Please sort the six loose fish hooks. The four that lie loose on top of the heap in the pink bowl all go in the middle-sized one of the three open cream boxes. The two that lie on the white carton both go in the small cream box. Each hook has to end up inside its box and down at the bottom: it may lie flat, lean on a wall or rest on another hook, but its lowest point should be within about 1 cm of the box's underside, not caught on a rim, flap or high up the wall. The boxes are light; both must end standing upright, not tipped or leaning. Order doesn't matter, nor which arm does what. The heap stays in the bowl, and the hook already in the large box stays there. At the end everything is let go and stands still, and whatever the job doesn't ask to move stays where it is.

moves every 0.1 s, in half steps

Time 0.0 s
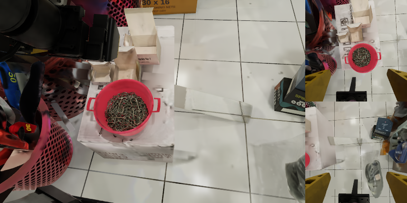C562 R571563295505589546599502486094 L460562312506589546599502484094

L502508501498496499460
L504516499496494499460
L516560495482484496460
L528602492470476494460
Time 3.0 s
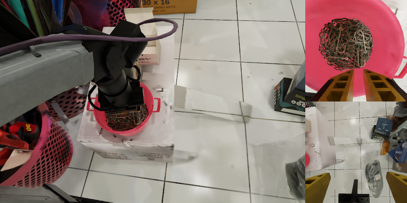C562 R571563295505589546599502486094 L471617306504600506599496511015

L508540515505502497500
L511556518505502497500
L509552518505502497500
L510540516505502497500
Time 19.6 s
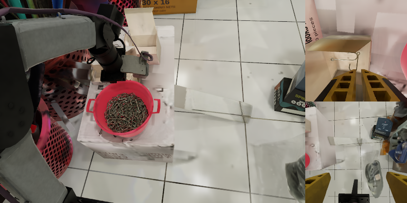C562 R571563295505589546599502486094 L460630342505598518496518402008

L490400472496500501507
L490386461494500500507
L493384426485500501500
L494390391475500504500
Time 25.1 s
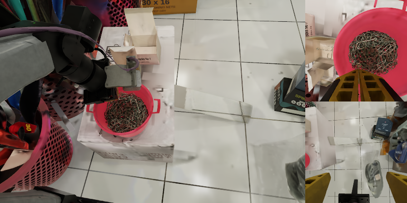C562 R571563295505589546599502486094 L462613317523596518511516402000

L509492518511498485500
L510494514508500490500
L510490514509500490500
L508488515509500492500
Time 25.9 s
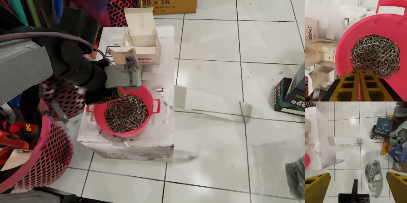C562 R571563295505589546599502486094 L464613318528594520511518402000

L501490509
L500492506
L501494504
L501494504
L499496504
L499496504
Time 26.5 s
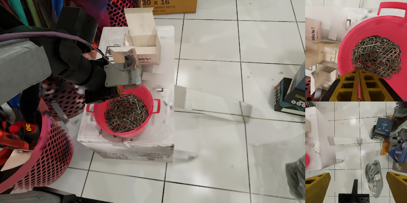C562 R571563295505589546599502486094 L464612319529593522512519403000

L499496502
hold
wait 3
L497498501499500504500
L495496503496500507500
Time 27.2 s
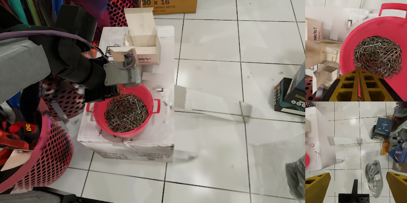C562 R571563295505589546599502486094 L464612319529593522512520403000

L493482540494504513500
L492474575491508520500
L493512616496508511500
L490554625503506503500
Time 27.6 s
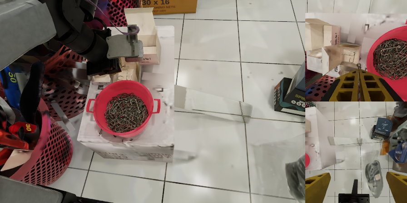C562 R571563295505589546599502486094 L465605335527593525509523403000

L482602585499502497500
L489618558500502494500
L501602534500502494500
L505596516
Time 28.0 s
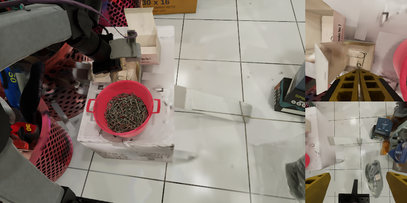C562 R571563295505589546599502486094 L462619345528593525510523403000

L504580506494502498500
L501572498492502499500
L499556491492502499514
L499546485491500501508
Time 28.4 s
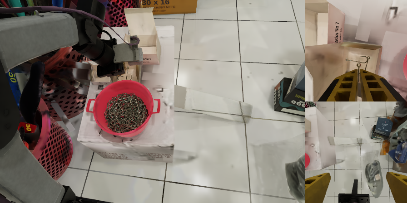C562 R571563295505589546599502486094 L463625347529592526510524403007

L498540480489500501506
L499536483489500501500
L497536482489500501500
L499536483489500501500
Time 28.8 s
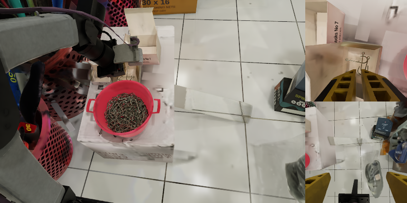C562 R571563295505589546599502486094 L463625347529592525510524403008

L499536483489500501500
L499534483491502501500
L498524487494502500500
L500508494
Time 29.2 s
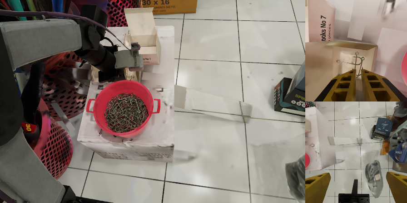C562 R571563295505589546599502486094 L462630344528594521510519402008

hold
hold
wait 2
L498484493497500501500
L495468484495500503500
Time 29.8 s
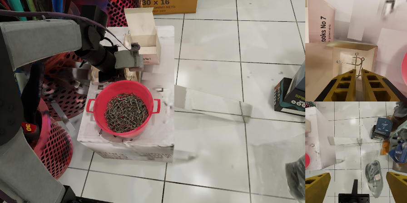C562 R571563295505589546599502486094 L463630344529594521509519402008

L494446481493492502500
L491422482495484503500
L492400487496460505507
L490392484496438507507
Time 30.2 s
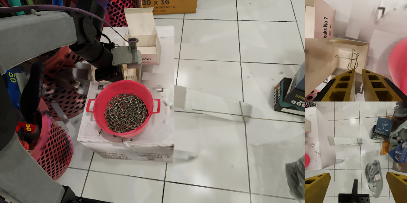C562 R571563295505589546599502486094 L461623341527595519518514403012

L492404474491408510500
L497422465484388510500
L502442454479370506500
L501452452478358503500
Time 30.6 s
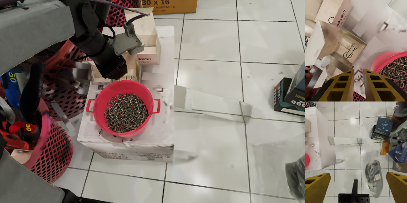C562 R571563295505589546599502486094 L463614336515597520560507421014

L502462450482352498500
L504462451485350495500
L506468449490350492500
L508474446493352489500
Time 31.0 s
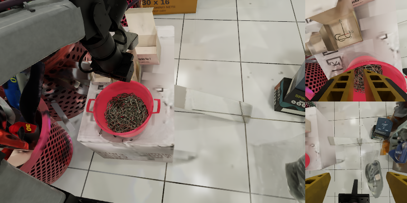C562 R571563295505589546599502486094 L467611328507598516597498475014

L509496446498368487500
L511518447502384488500
L504530457501426496500
L499530472503462503500
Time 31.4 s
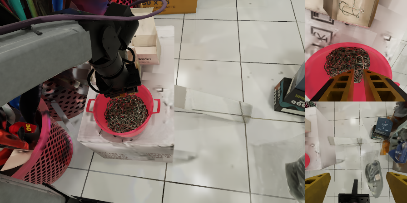C562 R571563295505589546599502486094 L469616319505599513598493520014

L494512494507482504500
L492496504511490506500
L495486509511494506500
L493484508511494506500
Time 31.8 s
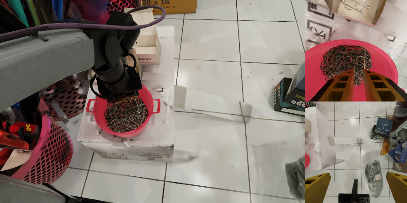C562 R571563295505589546599502486094 L469619317505599512596492526014

L492484504510496508500
L492484504508496507500
L493486502506496506500
L493492502504498506500
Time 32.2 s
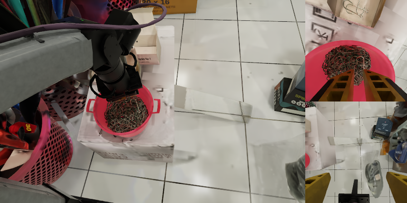C562 R571563295505589546599502486094 L469617318503599516596493527014

L494498500
hold
hold
hold
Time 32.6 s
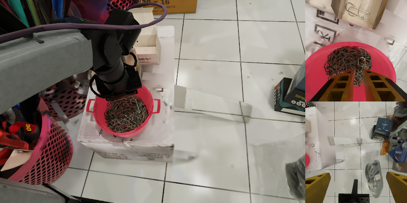C562 R571563295505589546599502486094 L468617318501599517596495528014

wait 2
L503510503501500498500
L508518509503498497500
L508540509
L509556511
L508556509
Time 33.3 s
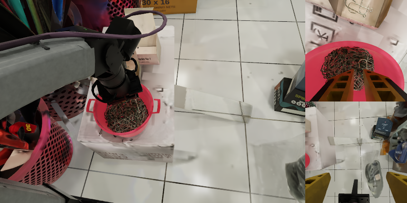C562 R571563295505589546599502486094 L468622317501599517596494528014

L506552508501498498500
L506538508498498499500
L503530503496500501500
L501536496491500503500
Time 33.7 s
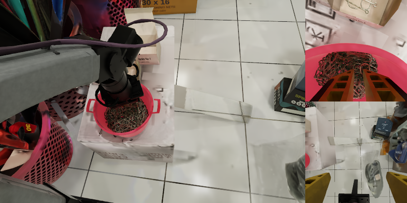C562 R571563295505589546599502486094 L468626317501599517596494529014

L497546489486500504500
L497542489486500504500
L498532493491500501500
L500526494493500502500
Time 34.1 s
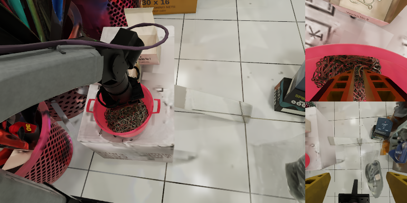C562 R571563295505589546599502486094 L468628317500599514596496529014

L500526494491500501500
L499526496493500502486
L499526496493500502486
L500528494491500501500
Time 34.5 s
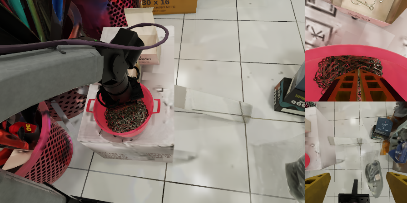C562 R571563295505589546599502486094 L467628317498599514596497529002

L501528492492500499500
L506510500497500497500
L510490509504500495500
L503472492497498497499
L493454477492498499499
L489402515515526505499
L488352561540554511499
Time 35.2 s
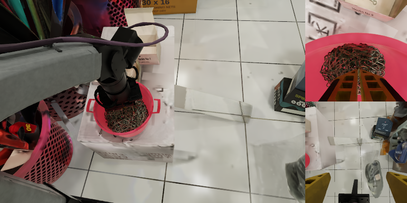C562 R571563295505589546599502486094 L467624316497599513597500524002

L496348627571578509499
L502370667589590511499
L490434625563562508499
L489472578538536506499
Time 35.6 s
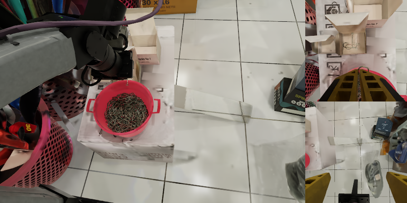C562 R571563295505589546599502486094 L466609333505590543600499492002

L496484539518518502499
L501486523511510499499
L502484520509508499499
L503484518509506497499
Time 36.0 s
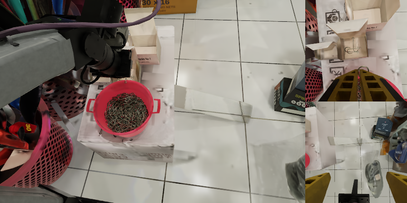C562 R571563295505589546599502486094 L465609335505589546599501487002

L503484518509504497499
L503484518508504496499
L502486513508502496499
L503488509505502497499
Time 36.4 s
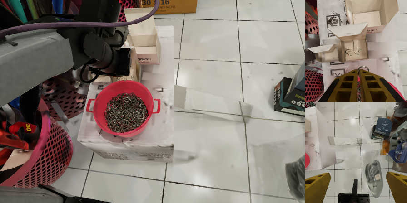C562 R571563295505589546599502486094 L465608336506588547599501486002

L504490508
L503492505
L501492503
L501492503
L501492503
L499494502
L499494502
L499494502
L499494502
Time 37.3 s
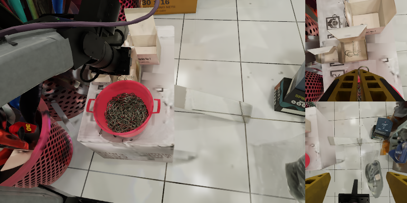C562 R571563295505589546599502486094 L465608337506587548599501485002

L499494502
hold
hold
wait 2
L499498508498502499499
